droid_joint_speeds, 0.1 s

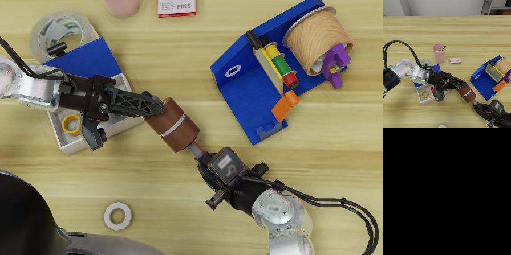R joints 21 -32 8 -22 12 15 40, 202 -98 56, 55 68 -48, -75 66 6, 20. L joints -57 42 -59 23 68 -57 17, 266 -18 120, -5 -88 -47, -27 -44 85, 67. Camera 1 -204 877, 30 15 -94, 6 -99 -14

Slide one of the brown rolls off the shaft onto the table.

[0.00, 0.00, 0.00, 0.00, 0.00, 0.00, 0.00, 1.00, 0.01, -0.11, -0.02, 0.03, 0.01, 0.06, -0.06, 0.19]
